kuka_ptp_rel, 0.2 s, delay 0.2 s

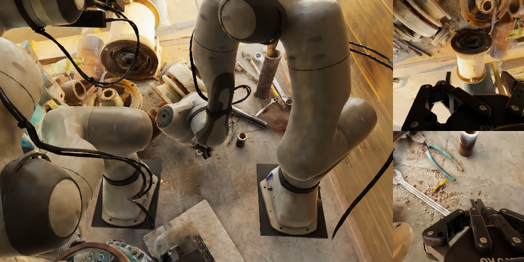R joints 38 32 21 -146 -60 143 5, 171 -1 67, 15 -40 -90, -93 -38 1, 7. L joints 1 -64 8 -161 5 127 7, 350 313 541, 48 0 -88, 1 100 1, 88. Camera -318 0 1049, 50 5 -86, 5 -100 -3

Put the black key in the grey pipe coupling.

R: PTP_REL {A1 -0.04, A2 -1.42, A3 -0.69, A4 -1.00, A5 0.50, A6 -2.23, A7 -1.25}
R: GRIP(0.0)
